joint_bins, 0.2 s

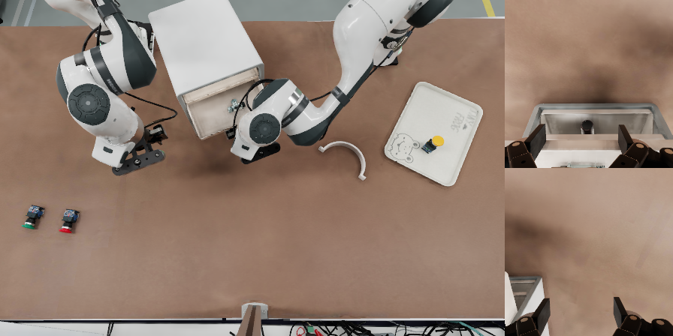R joints 17 13 7 -101 -1 103 3, 518 -298 258, -20 -8 -98, 38 -92 0, 74. L joints -29 44 -23 -79 -11 108 -64, 401 -24 144, -46 -18 -87, 38 -92 -1, 82. Camera 867 25 1045, -33 -2 -94, 0 100 -3

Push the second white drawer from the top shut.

128 128 128 128 128 128 128 214 128 126 124 121 122 131 127 234
